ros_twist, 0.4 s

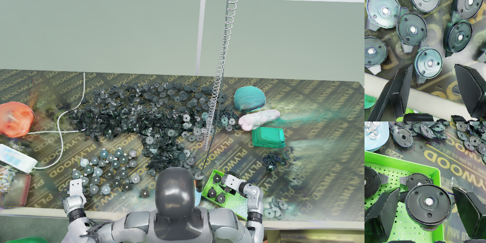R 234 -215 71, 57 61 -55, 82 -47 33, 62. L 167 440 45, 40 10 -91, 22 -98 -1, 49. Camera -143 1 1114, 57 -2 -82, -2 -100 1

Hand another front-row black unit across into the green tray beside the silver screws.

right_twist: {linear: {x: 0.000, y: 0.000, z: 0.000}, angular: {x: 0.00, y: 0.00, z: 0.00}}
right_gripper: {position: 0.021}
left_twist: {linear: {x: 0.002, y: 0.000, z: 0.002}, angular: {x: 0.00, y: 0.00, z: 0.00}}
left_gripper: {position: 0.049}
